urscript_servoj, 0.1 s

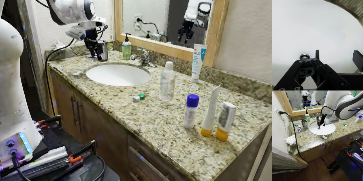R joints 5 14 22 -129 -21 153 48, 527 275 86, 26 4 -97, 8 99 7, 63. Camera -92 -580 377, 67 60 -43, 67 -74 2
servoj([0.0881, 0.2375, 0.3913, -2.2499, -0.3609, 2.6735, 0.8400])
rq_move(72)

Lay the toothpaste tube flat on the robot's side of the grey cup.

servoj([0.1870, 0.3623, 0.3508, -2.1138, -0.4619, 2.6860, 0.9781])
rq_move(71)
